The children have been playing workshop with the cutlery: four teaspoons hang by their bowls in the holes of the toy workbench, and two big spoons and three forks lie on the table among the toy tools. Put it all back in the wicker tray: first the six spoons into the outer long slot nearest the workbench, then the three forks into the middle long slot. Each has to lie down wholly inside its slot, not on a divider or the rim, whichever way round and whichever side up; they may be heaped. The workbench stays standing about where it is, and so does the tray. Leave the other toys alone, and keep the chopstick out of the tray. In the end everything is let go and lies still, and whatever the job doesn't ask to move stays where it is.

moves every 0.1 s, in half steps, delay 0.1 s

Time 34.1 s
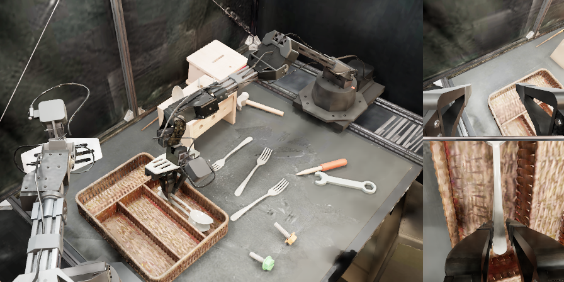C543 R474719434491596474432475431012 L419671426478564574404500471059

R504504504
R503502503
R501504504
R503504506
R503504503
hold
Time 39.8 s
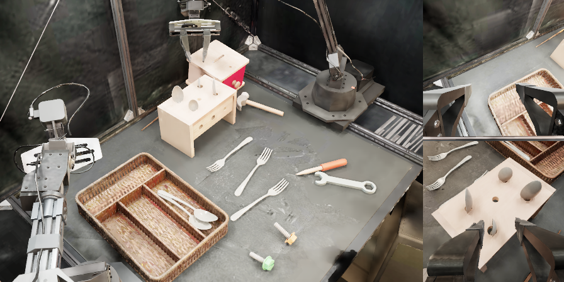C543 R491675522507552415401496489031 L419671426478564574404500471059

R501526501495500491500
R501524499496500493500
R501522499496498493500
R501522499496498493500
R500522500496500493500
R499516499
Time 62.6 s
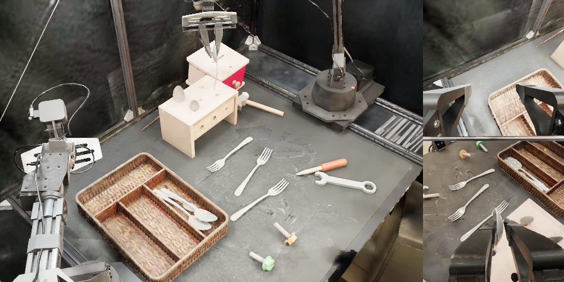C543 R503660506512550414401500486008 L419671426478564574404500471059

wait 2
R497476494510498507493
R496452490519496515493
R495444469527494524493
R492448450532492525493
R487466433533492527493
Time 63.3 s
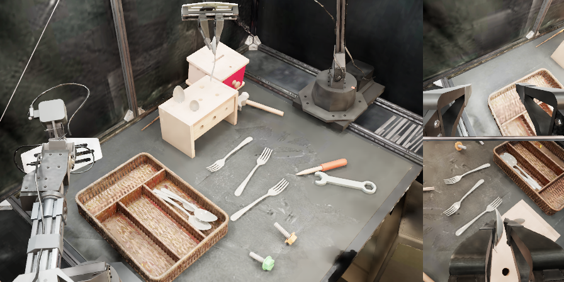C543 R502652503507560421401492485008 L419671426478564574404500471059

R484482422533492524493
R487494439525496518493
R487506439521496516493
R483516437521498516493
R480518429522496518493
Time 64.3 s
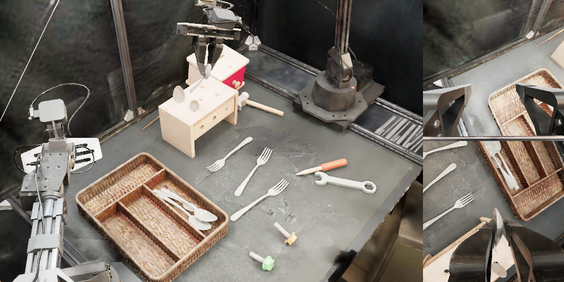C543 R497653472491584447408472472008 L419671426478564574404500471059

R479550427521496514493
R479554427521496514493
R480556429519496515493
R479558430519498515493
R480558431519496515493
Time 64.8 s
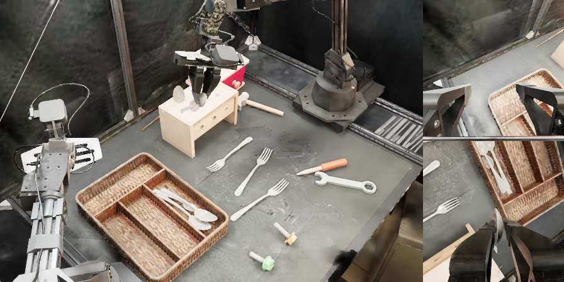C543 R493663457483589459412467465008 L419671426478564574404500471059

R481560433519496515493
R483562434519496515493
R481564436519496515493
R481566438519496515493
R482566440519496515493
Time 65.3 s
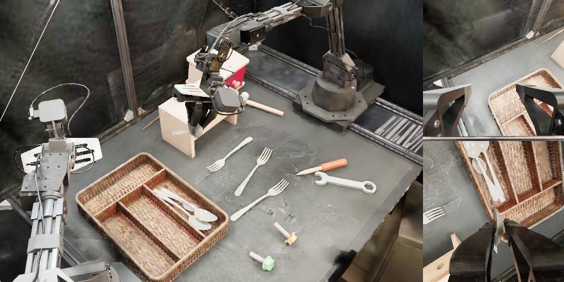C543 R490675443475592470416464459008 L419671426478564574404500471059

R485568443519496515493
R485570446518496516493
R486570447519496518493
R486574453519494518493
R489576456521494516493
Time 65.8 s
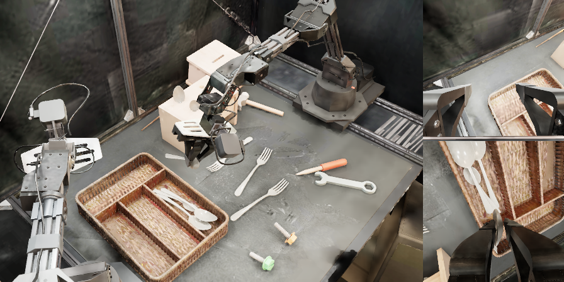C543 R488690432466592482421461453008 L419671426478564574404500471059

R487574457519494518493
R490574466518496516493
R492568474516496515493
R494558481515496513493
R492546486512496513493
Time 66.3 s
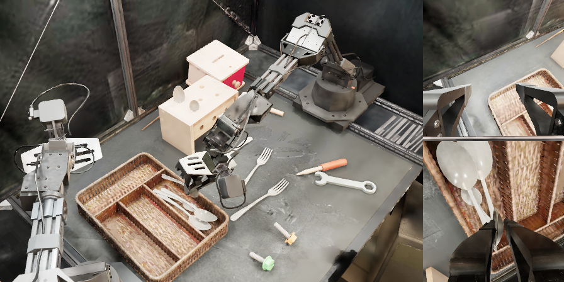C543 R486706425457590493426461446008 L419671426478564574404500471059

R495530486510496510493
R495524488508494509493
R497520491507496507493
R497520491504496507493
R497518494504496507493
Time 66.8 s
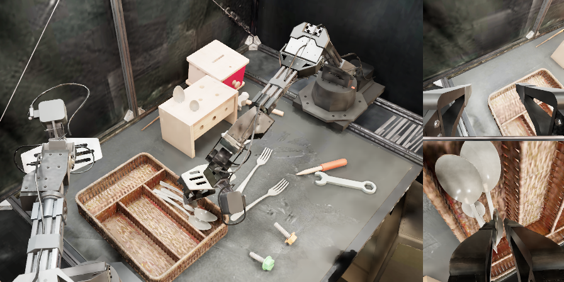C543 R485713424453588498428460443008 L419671426478564574404500471059

R500520494505496506493
R504524496507498505493
R503526497507498505493
R504518496506496503493
R503510497504496504493
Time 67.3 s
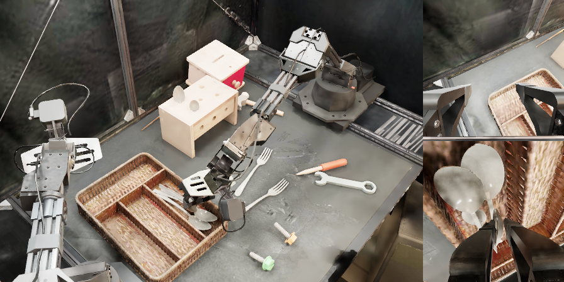C543 R485716423451587500429460442008 L419671426478564574404500471059

R501506499
R504506499
R504506499
R504508499
R503506500
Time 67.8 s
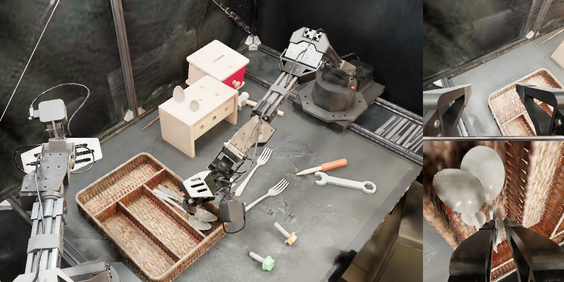C543 R485716423449586500431459441008 L419671426478564574404500471059

R503506500
hold
hold
hold
hold
R500500500500500500514
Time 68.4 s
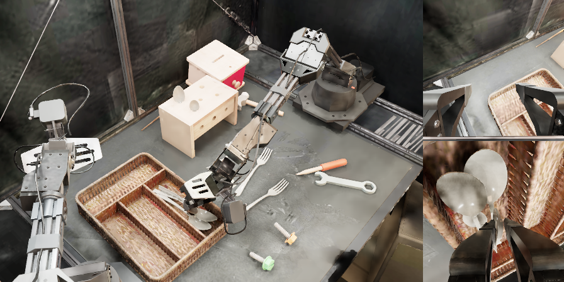C543 R485717423449586500431459440008 L419671426478564574404500471059

R501502499500500500509
R499500501501500499506
R499500501
R501498499
R499494496
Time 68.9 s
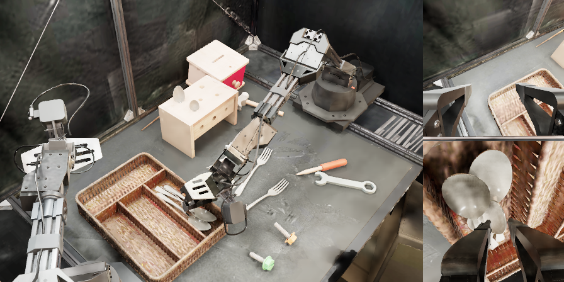C543 R485718423449586501431460440016 L419671426478564574404500471059

R497468497497500500500
R497442497
R498412507483504491500
R495386515471506483500
R486378543463510480500
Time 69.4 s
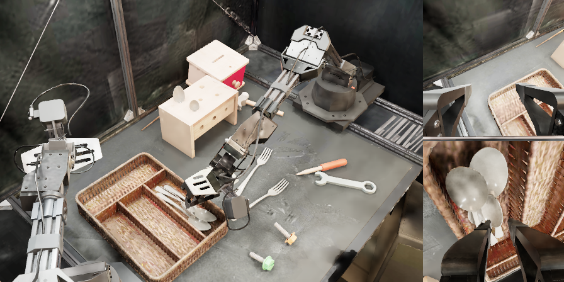C543 R487712422454589498429462441016 L419671426478564574404500471059

R479386571463514477500
R479402595463514477538
R486414606463512475538
R489432600467510479525
R491446593472510482506
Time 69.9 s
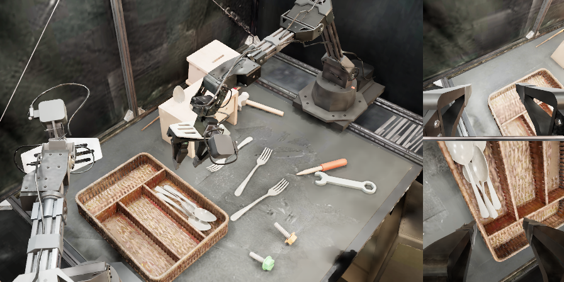C543 R484691437469592476419462456051 L419671426478564574404500471059

R496456583475508482500
R497462582477506484500
R495466586477508484500
R494468588479508484500
R495472586479508484500
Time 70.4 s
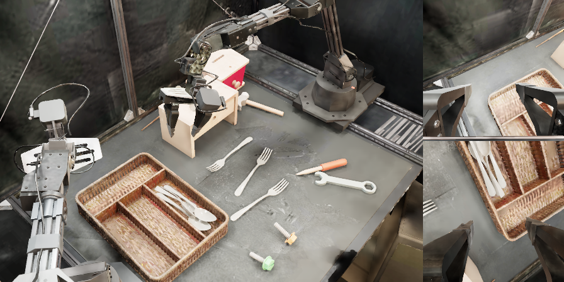C543 R483683454479590462413465465054 L419671426478564574404500471059

R498474586478508482500
R498476586477506484500
R497478588477508484500
R497480588477508484500
R497480588477508484500
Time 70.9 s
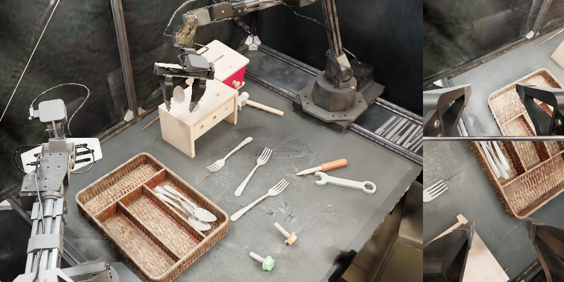C543 R481678472488585449408471473054 L419671426478564574404500471059

R497484588475506482500
R498484586474506481500
R494490585474506481500
R491494579474508481500
R492496570475508482500
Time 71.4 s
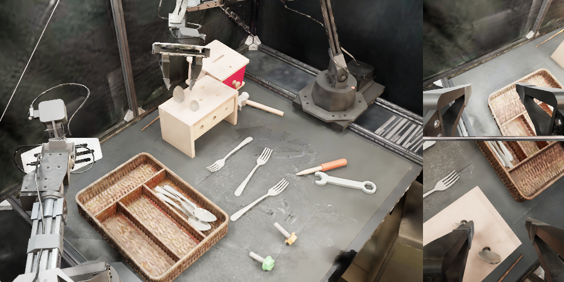C543 R480675490496576435404479482054 L419671426478564574404500471059

R494498561477506484500
R493498542482504489500
R496500534482502489500
R495502530482504489500
R495504530481504488500
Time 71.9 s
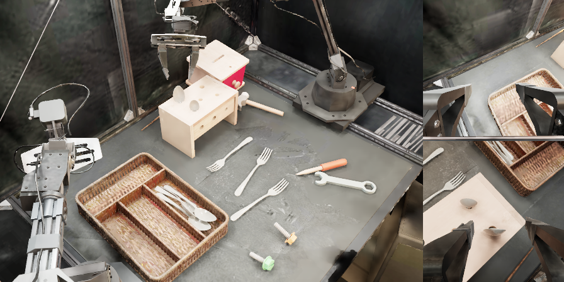C543 R479675500501567426402487487054 L419671426478564574404500471059

R495502530485504490500
R495500527486504491500
R497498517489502494500
R498504513483504491500
R498508513479506486500
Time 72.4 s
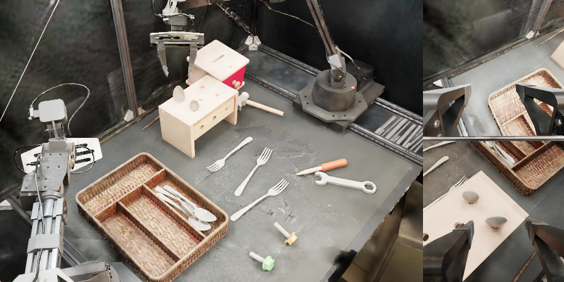C543 R479675504504560420401493489054 L419671426478564574404500471059

R497512514475508482500
R497508514482506487500
R498504510490504493500
R500500506494502497500
R500498506
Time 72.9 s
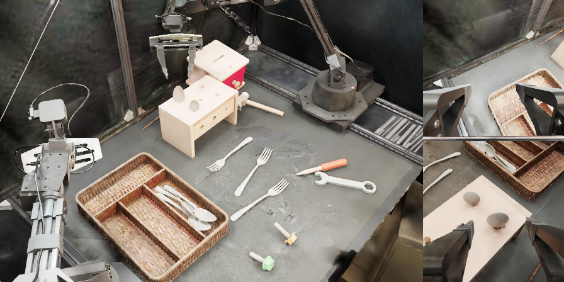C543 R478677506506552415400499492054 L419671426478564574404500471059

R500500506
R500498506
R500502506
R500502506
hold
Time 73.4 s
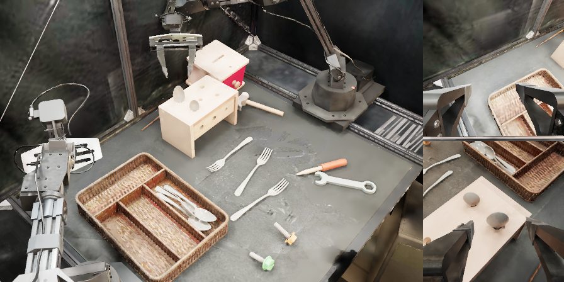C543 R478677506506550414400499493054 L419671426478564574404500471059

hold
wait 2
R502522485
R503540470
R504552463
R506552456
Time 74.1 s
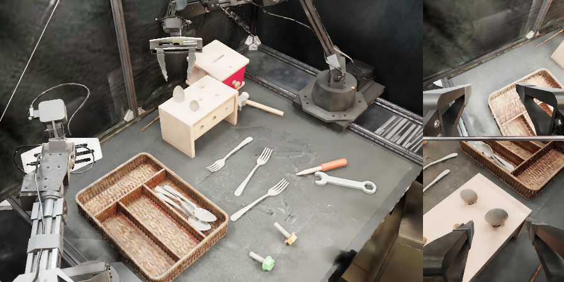C543 R478680505504550413400500495054 L419671426478564574404500471059

R506542462
R505534470
R505522479
R506514483
R506508486
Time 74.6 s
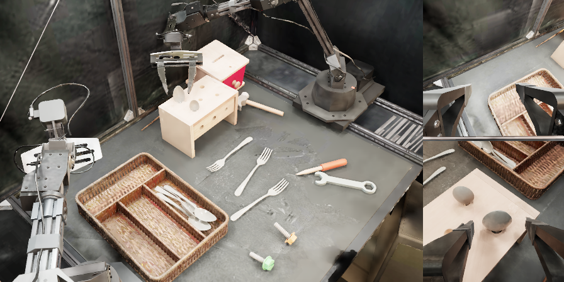C543 R478687501505550413400500495054 L419671426478564574404500471059

R505506487
R505504487
R505504487
R506504489500496500460
R505504490500496500460
R503502494500498500460
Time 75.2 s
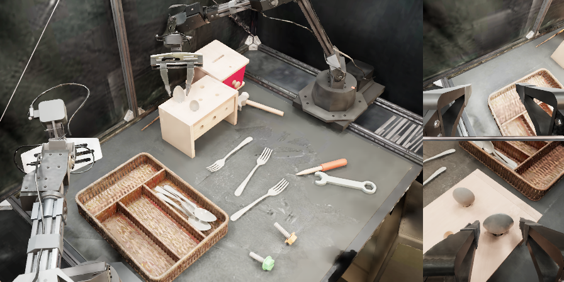C543 R478688500505550413400500494037 L419671426478564574404500471059

R501502499500500500467
R501502499500500500467
R501502499500498500467
R501492499
R501484499
R500466500
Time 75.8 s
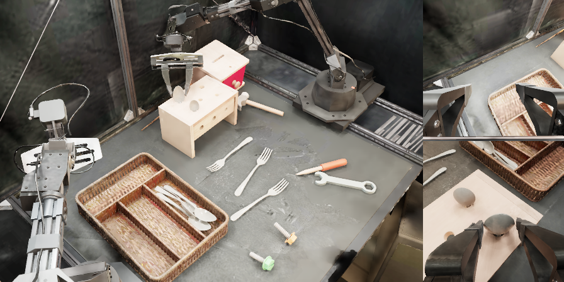C543 R479688499506549413400500493033 L419671426478564574404500471059

R497448500
R494432500
R491422505
R491414505501502507490
R491414505501502507490
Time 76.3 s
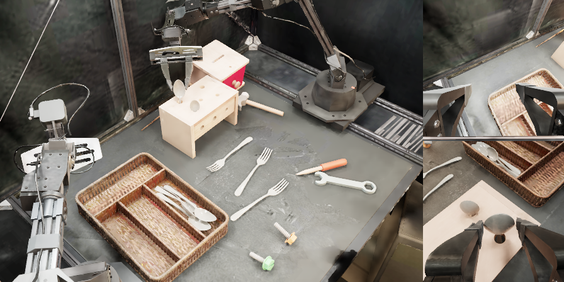C543 R479681499508549413400503492033 L419671426478564574404500471059

R490412507501502507490
R491410505501502507490
R491406505501502507490
R496404504500502508490
R496426504500502508490
